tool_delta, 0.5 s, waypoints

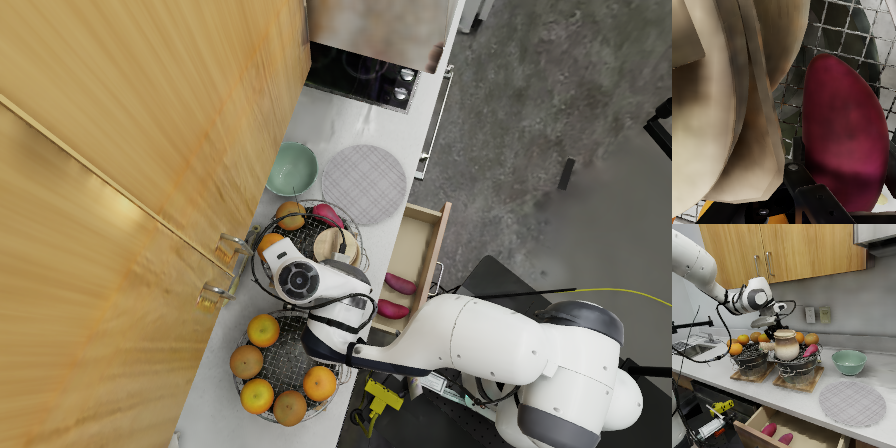R -102 1131 175, -10 98 15, -21 13 -97, 49. Camera 1510, 0 96 27, 100 0 0

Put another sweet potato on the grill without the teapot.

R499501487500500500513
